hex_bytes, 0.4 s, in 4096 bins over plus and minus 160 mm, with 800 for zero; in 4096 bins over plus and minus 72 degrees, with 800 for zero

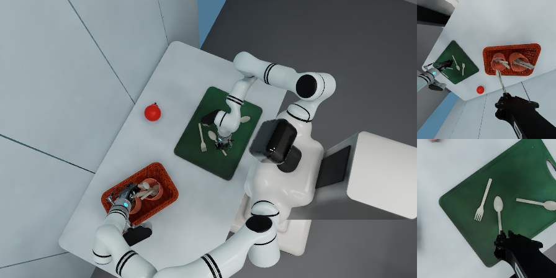R 72 1259 337, 2 100 -4, 88 0 47, 17. L -282 992 119, -9 83 56, -87 21 -45, 2. Camera 1312, 0 96 29, 100 0 0

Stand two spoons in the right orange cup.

7E981284A7FF800778BBB80285A7E57E980681FFFF
